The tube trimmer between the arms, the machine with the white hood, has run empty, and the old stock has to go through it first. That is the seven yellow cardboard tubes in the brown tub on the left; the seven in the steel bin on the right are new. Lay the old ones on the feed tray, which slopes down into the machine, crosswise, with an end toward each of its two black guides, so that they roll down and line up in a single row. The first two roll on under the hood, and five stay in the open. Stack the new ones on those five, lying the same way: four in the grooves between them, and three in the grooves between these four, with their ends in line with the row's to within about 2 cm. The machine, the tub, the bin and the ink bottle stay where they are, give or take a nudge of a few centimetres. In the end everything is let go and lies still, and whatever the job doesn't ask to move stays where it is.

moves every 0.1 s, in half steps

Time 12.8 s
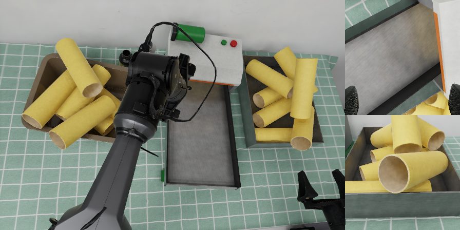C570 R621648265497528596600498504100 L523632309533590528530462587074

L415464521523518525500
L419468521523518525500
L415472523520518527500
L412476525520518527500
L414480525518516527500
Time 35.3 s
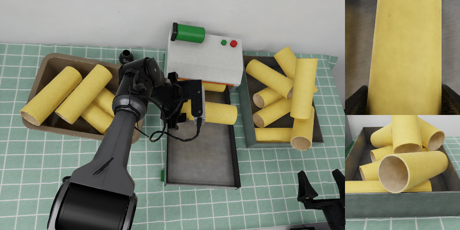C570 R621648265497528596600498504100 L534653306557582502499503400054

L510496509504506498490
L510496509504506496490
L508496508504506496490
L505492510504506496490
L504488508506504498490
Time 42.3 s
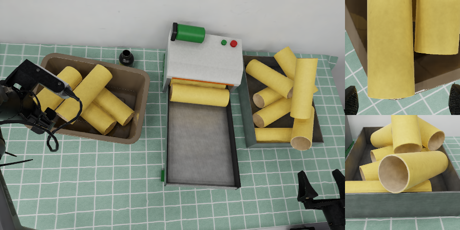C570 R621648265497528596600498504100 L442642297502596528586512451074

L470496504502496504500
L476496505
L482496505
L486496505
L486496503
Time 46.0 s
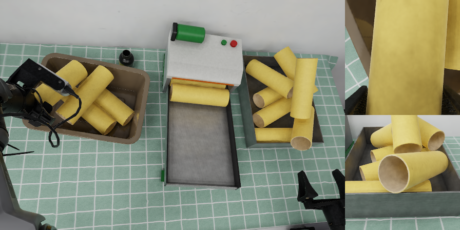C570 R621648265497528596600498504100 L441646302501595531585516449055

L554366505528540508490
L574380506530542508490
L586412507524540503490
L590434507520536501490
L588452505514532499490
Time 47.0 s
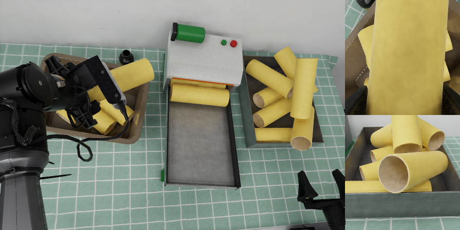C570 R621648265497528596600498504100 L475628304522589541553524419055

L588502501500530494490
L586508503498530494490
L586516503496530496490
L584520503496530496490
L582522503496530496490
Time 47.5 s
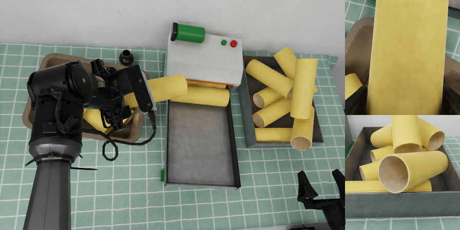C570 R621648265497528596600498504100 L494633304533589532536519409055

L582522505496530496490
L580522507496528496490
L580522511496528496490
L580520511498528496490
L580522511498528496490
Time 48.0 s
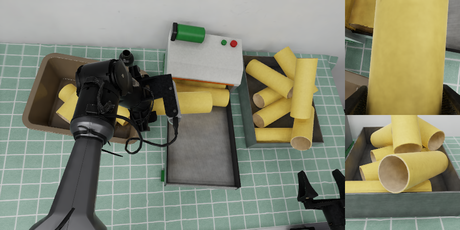C570 R621648265497528596600498504100 L510642303541589518518512402055

L580524511498528496490
L573524512500528496490
L563522512500524498490
L551514511502520498490
L539510512502514498490
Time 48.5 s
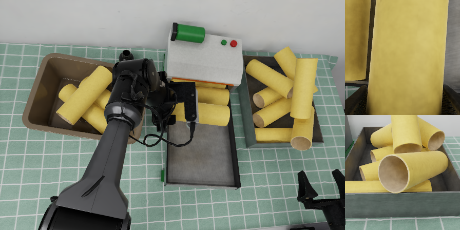C570 R621648265497528596600498504100 L524650304544590507501507400055

L531506514502510498490
L525504513504506498490
L521502513504504498490
L519498513504504498490
L517496515
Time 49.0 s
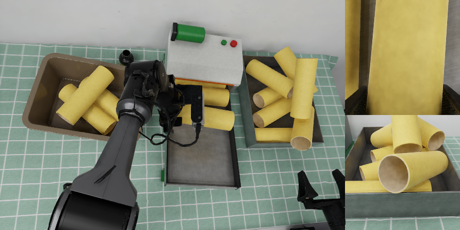C570 R621648265497528596600498504100 L529654303544590503497504400055

L515494515506502498490
L515494515506502498490
L513494515506504498490
L509490515
L505486514
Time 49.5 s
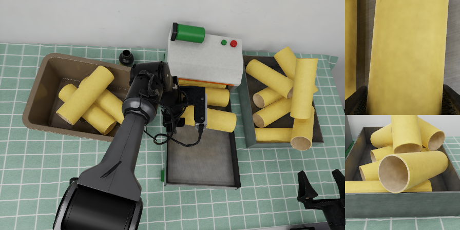C570 R621648265497528596600498504100 L531656303544590501496504400055

L503484514506500498490
L503482514506500498490
L503486510
L502492506
L500496502
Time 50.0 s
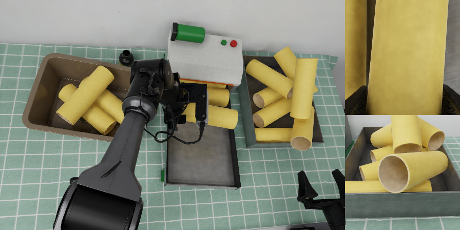C570 R621648265497528596600498504100 L531654305545589504496506400055

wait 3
L498516504500494500490
L498532506500488500490
L498540506500486500490
L498544504498484502490
L500538500496490502490
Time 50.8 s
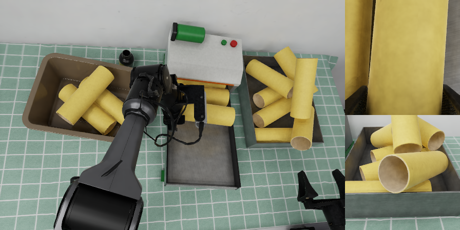C570 R621648265497528596600498504100 L531658307544589508501508400055

L500534498496492500490
L498528496
L498526496
L498520496498500502514
L498514496498500502509
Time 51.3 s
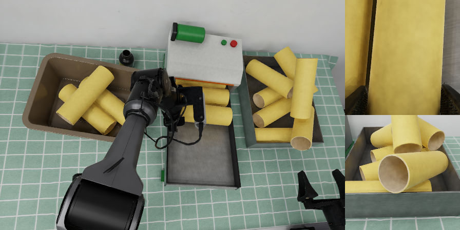C570 R621648265497528596600498504100 L531662307544589509504508400061

L498512494496500502506
L498512494
L498512494
L498510496
L492490494
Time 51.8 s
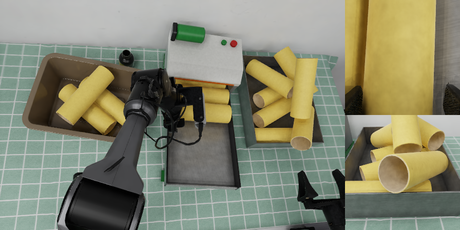C570 R621648265497528596600498504100 L531662307544589508504507400065

L488470493500500500500
L476440493500496500500
L466412492502492500500
L440406499500476502510
L420412505498464504510
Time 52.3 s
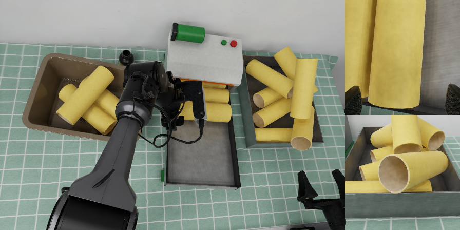C570 R621648265497528596600498504100 L527651306544589511510507401071

L407436511496456506506
L403452512496456506500
L419468511498464504500
L419476511498464504500
L413484513498464504500
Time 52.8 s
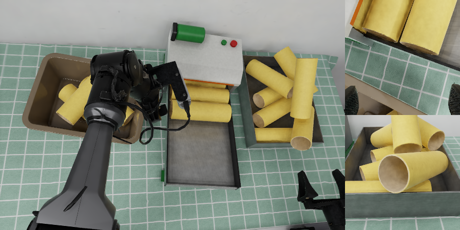C570 R621648265497528596600498504100 L511642310538590521535506407074

L421490510496468504500
L417494509496466504500
L413496511494462504500
L423498510494466504500
L419500511494464504500
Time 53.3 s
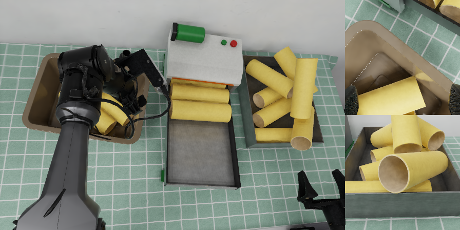C570 R621648265497528596600498504100 L496642313531591526556505417074

L415500513494464504500
L423500514496468502500
L419504515496466502500
L421508516496466502500
L423508516496466502500
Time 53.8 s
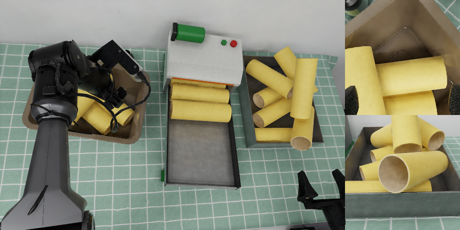C570 R621648265497528596600498504100 L482643315525592529572502431074

L431508514496472502500
L441506515498478502500
L449506513500484500500
L457504510500486500500
L463502508500488502500
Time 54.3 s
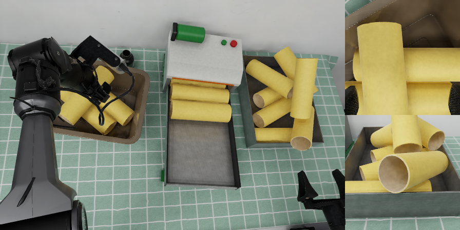C570 R621648265497528596600498504100 L473645317522593529580500440074

L469500510500490502500
L469500508500490502500
L470502506500490502500
L468502504500490502500
L472500504500492502500
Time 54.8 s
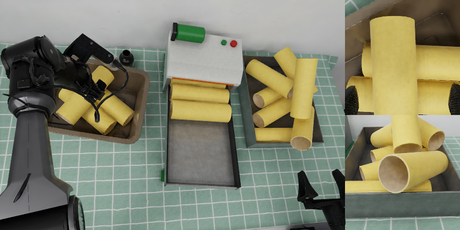C570 R621648265497528596600498504100 L469646318521593530582500443074

L478498505502494502500
L484498503
L486498503
L486498503
L486498503
L488498503
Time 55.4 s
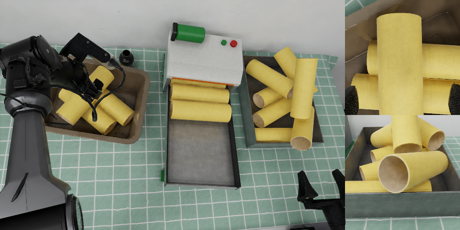C570 R621648265497528596600498504100 L468646318520593531583500444074

L492498502
L496498502
hold
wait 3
L498530498496496498500
L496560494494494498500
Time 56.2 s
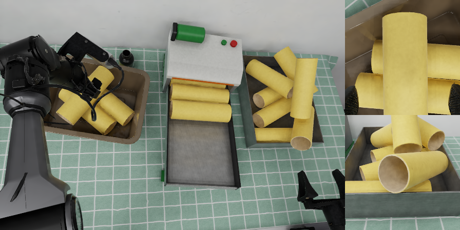C570 R621648265497528596600498504100 L467647319519593531584501446074

L496562492494494498500
L502566496494496498500
L508562502
L512556505
L518550505
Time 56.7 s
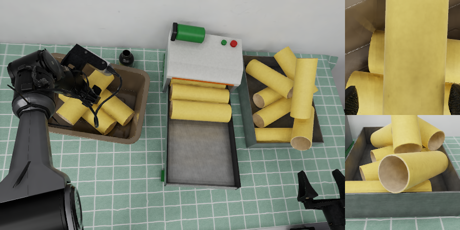C570 R621648265497528596600498504100 L465659319517594530586500449074

L518538505
L520530503
L520524501
L518520499
L518518497
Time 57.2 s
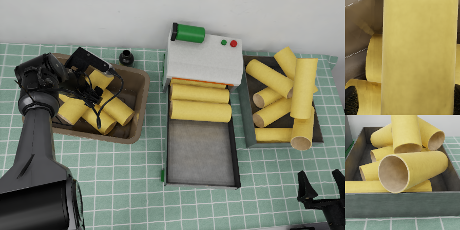C570 R621648265497528596600498504100 L465663321517594530586501450074

L516516495
L516514495496502496469
L516510495496502496469
L516508495496502496481
L516508495498504498490
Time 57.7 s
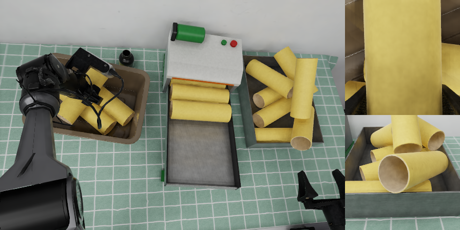C570 R621648265497528596600498504100 L466664321517594530586500450053

L516508495498504498490
L514508495498502498490
L514488495
L512468495
L521440489500510498490
L523410489502518500490
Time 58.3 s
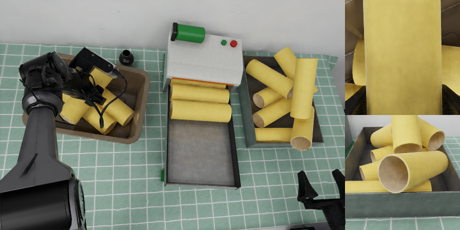C570 R621648265497528596600498504100 L469661320520594528585498447053

L545398483506530504490
L570400474508538506490
L580426467508540506490
L578446464508538506490
L572458466508534506490
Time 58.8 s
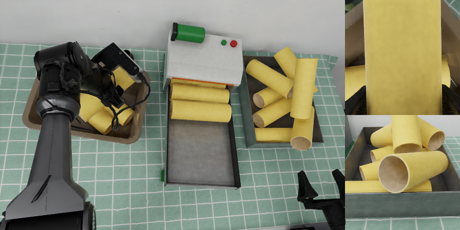C570 R621648265497528596600498504100 L485647315526593526569501428053

L546472475506522506490
L548480475504522504490
L554482471504524504490
L566484466504530504490
L548484475504522504490
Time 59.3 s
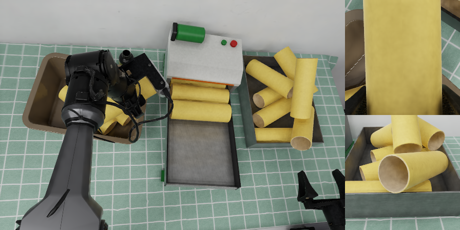C570 R621648265497528596600498504100 L499644310529593523555503417053

L550486475504522504490
L556488471502524502490
L568490466502530502490
L550488475502524502490
L550490475502524502490
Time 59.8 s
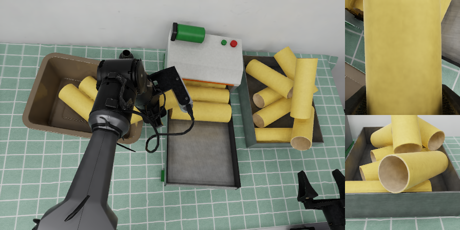C570 R620648265497528596600498504100 L512645305532593518540504408053

L558492473502524500490
L570494470504528500490
L551492477504522500490
L553496477502522500490
L560502475500524500490
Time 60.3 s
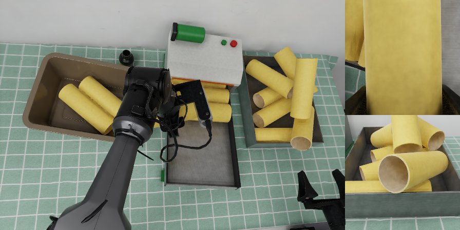C570 R620648265497528596600498504100 L524645299534593512524504403053

L572504474500528500490
L553500483502522498490
L553500485502522498490
L553500485502522498490
L553502487502522500490
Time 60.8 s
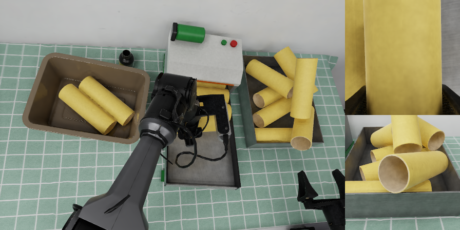C570 R620648265497528596600498504100 L537648295536593506507503400053

L549502487502520498490
L533498492502514498490
L524498495502508500490
L520498499
L518498501502504500490
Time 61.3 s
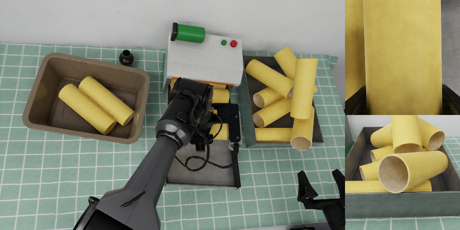C570 R620648265497528596600498504100 L544650291537593501498502400053

L514500503
L512498505
L512498505502502500490
L514496507
L512496507
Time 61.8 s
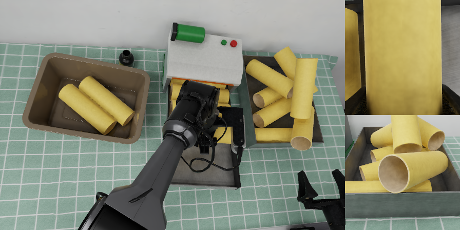C570 R620648265497528596600498504100 L547652290536593499495501400053

L506494508
L501490510
L499488512
L497488512
L497488512
L497488512
L497490512
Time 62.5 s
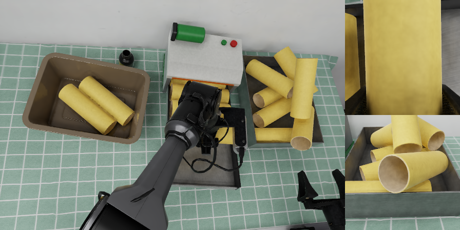C570 R620648265497528596600498504100 L548652290536593499495501400053

L497492510
L498494506
L498496504
hold
hold
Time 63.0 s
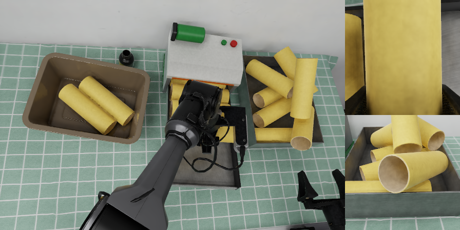C570 R620648265497528596600498504100 L549652291537593500495502400053

hold
L502516502502502502490
L504532504506502502490
L504540504508502502490
L500548500506502504490
L500544496
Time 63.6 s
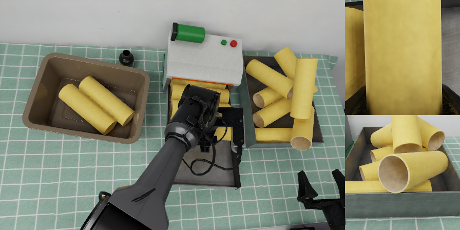C570 R620648265497528596600498504100 L549655293536593506497507400053

L500538494
L500534492
L500532492
L501528490496504502514
L501522490496504502511
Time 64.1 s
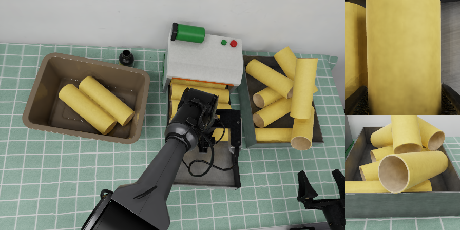C570 R620648265497528596600498504100 L548658294536593507496509400060

L501520488496504502507
L501518488
L501518488
L501518488494502502500
L499498488496502500500
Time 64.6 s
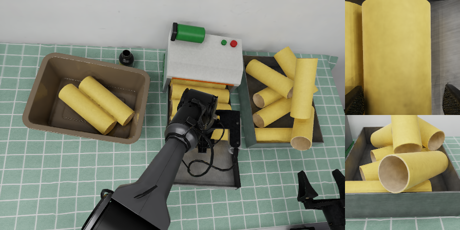C570 R620648265497528596600498504100 L548659293535593506496509400064

L495476488
L487444489500496498500
L476418493500490498500
L468418502498474500500
L459430512496460504500
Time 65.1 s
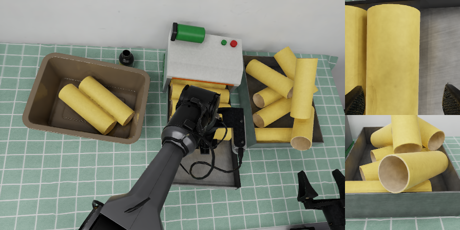C570 R620648265497528596600498504100 L546650292536593507502507400064

L451450517494452506500
L447462519494450506500
L445470521494448506500
L445472523496448506500
L445476523496448506500
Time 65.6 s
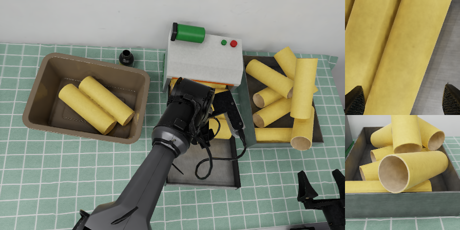C570 R620648265497528596600498504100 L537645295529595513534503406064

L443480523496448506500
L442482525498448506500
L442484525498446504500
L442488525498446504500
L443492523498446504500
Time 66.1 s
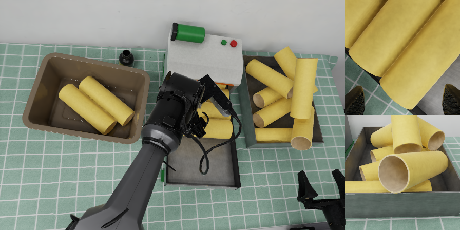C570 R620648265497528596600498504100 L528644299520596518564501423064

L443496523500448506500
L443498523500448506500
L443498523500448506500
L442500525500446506500
L442502525502446506500
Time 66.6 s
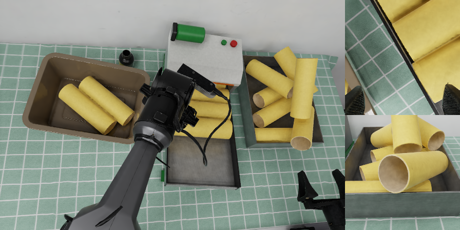C570 R620648265497528596600498504100 L518645302510597522586502450064

L440504525502446506500
L442508525502446506500
L442512525502446504500
L442512525502446504500
L442512527504446506500
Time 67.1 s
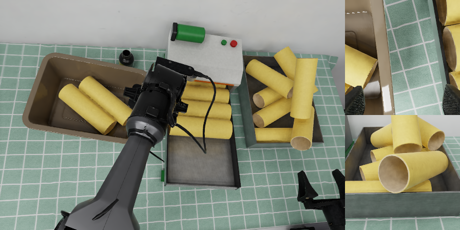C570 R620648265497528596600498504100 L509647306500597523598505483064

L442514527504446506500
L444512527506446506500
L444510529508448504500
L444508529510448505500
L444508531510448505500
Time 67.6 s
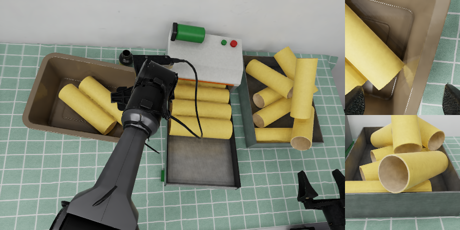C570 R620648265497528596600498504100 L499651309488597522598508517064

L444510531510446507500
L444510531512446507500
L444508529514448507500
L444506529514448505500
L444508531516448505500
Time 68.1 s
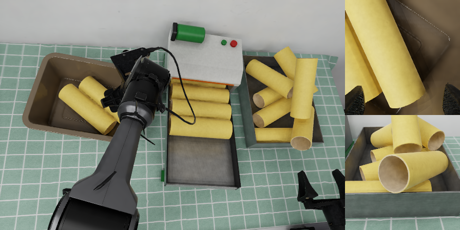C570 R620648265497528596600498504100 L490655313477595521586510550064

L444510531516448505500
L448508529516452505500
L461502524512464505500
L465500522510474505500
L467500520508482504500
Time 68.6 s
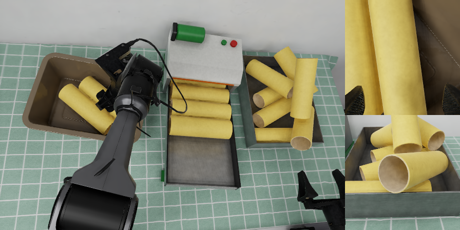C570 R620648265497528596600498504100 L484658316470594519570508571064

L467500516508484504500
L469500516506486504500
L471498516506488504500
L471500516506490504500
L471498516506488502500
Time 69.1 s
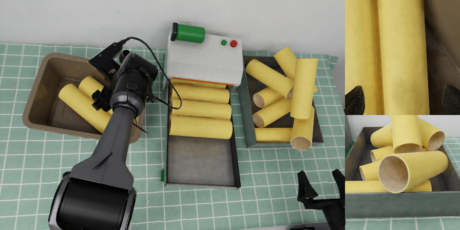C570 R620648265497528596600498504100 L480660317468593518565508576064

L475496517506490502500
L481494513506494502500
L485492511506496502500
L487490511506496502500
L487490509504496504500
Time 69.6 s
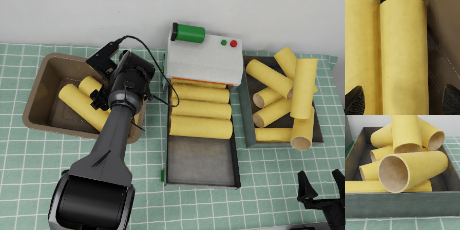C570 R620648265497528596600498504100 L479661318467593518563507578064

L488490507504498504500
L488492505
L492496504
L496496502
hold
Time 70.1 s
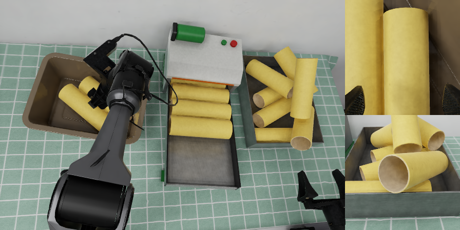C570 R620648265497528596600498504100 L477660319466592519562507578064

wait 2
L506510496495498486500
L511522491490496471500
L515532487484496459500
L521542485483498451500
L523544489483500453500
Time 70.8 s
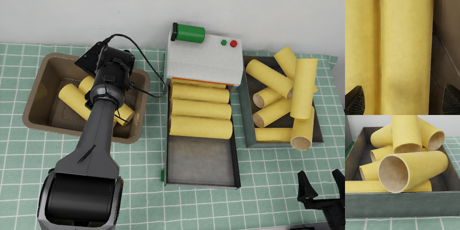C570 R620648265497528596600498504100 L478664318484598512560500580064

L522546493482500457500
L522546499486500471500
L520546499487502485500
L518542499488502493500
L516536499490502495500
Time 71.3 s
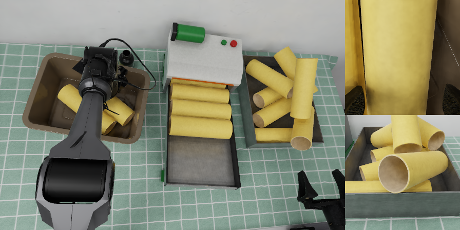C570 R620648265497528596600498504100 L479672319498600505559497581064

L518530499492502496500
L518526497492502496500
L516524499494502496500
L516522499494502496500
L516518499494502496500
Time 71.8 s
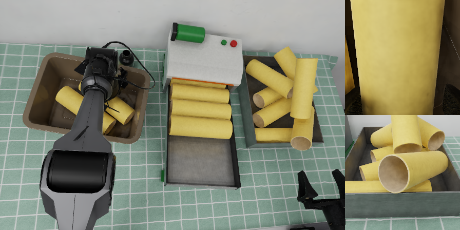C570 R620648265497528596600498504100 L479676319498600502558500581064

L518516497494502498500
L518512497496502498479
L518508495496502496479
L516506497498502496489
L516506497498502496490
